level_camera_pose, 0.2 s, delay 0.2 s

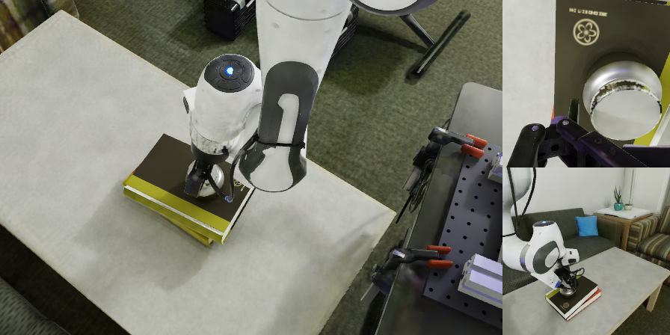R -95 861 490, -18 98 7, -38 0 -92, 88. Camera 1001, 0 86 51, 100 0 0
R476715373482598507462500408088

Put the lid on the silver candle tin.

R476714372482598508462500408089
